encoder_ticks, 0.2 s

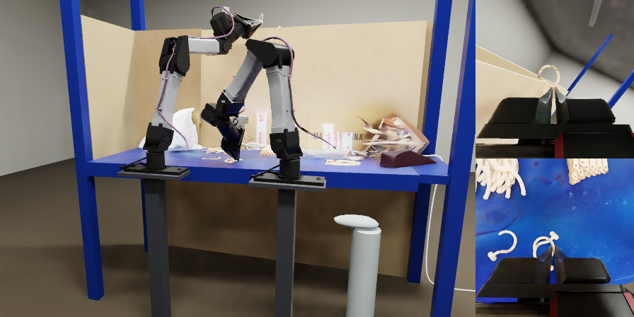R joints 62 98 48 -19 46 62, 236 8 19, 76 -12 -65, -15 -99 1, 6. L joints -21 108 112 32 9 -53, 496 -11 563, 70 -42 58, -72 -37 60, 5. Camera -1009 -361 268, 94 28 -19, 28 -96 0
2758,3165,2590,1833,2576,2754,6,1813,3280,3327,2410,2149,1443,5

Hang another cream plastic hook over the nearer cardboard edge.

2756,3131,2615,1772,2571,2752,0,1814,3281,3329,2408,2151,1446,0
